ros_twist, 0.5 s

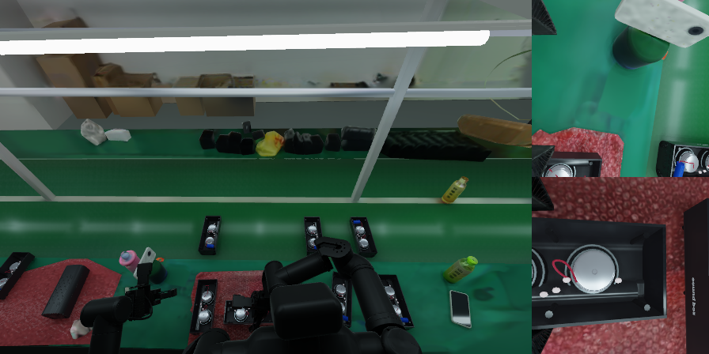R 231 162 26, 1 34 -94, 100 -4 0, 108. L 287 528 175, 42 5 -91, 11 -99 0, 108. Camera -75 70 1246, 69 0 -73, -3 -100 -3

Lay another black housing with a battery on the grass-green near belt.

right_twist: {linear: {x: 0.000, y: 0.000, z: 0.000}, angular: {x: 0.00, y: 0.00, z: 0.00}}
right_gripper: {position: 0.108}
left_twist: {linear: {x: 0.000, y: 0.000, z: 0.000}, angular: {x: 0.00, y: 0.00, z: 0.00}}
left_gripper: {position: 0.108}
